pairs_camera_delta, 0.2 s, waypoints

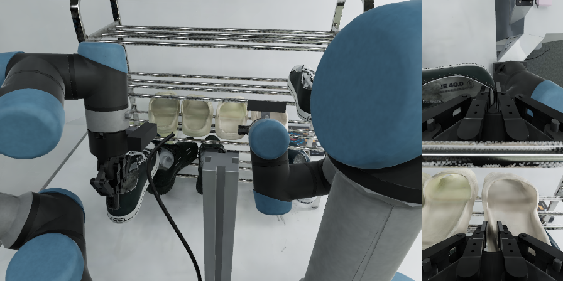R 144 -31 816, 12 -10 99, 99 7 -11, 13. L -197 120 572, -5 94 34, -11 33 -94, 6. Camera 693, 0 -82 -57

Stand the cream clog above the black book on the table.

R: position x=-2 y=+9 z=-14 rotation rx=+0.0 ry=+0.5 rz=+0.4 grip=-13 | L: position x=+0 y=+0 z=+0 rotation rx=+0.0 ry=+0.0 rz=+0.1 grip=-6
